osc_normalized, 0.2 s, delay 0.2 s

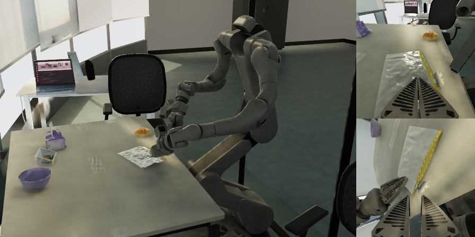R 413 7 54, 50 58 -65, -42 -49 -76, 30. L 505 51 28, 9 -81 -58, -99 -12 1, 0. Camera 976 1682 834, -33 -88 -34, -94 35 0

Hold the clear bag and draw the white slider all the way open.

[0.000, 0.000, 0.000, 0.000, 0.000, 0.000, 0.51, -0.001, 0.007, -0.023, 0.000, 0.000, 0.000, 1.00]
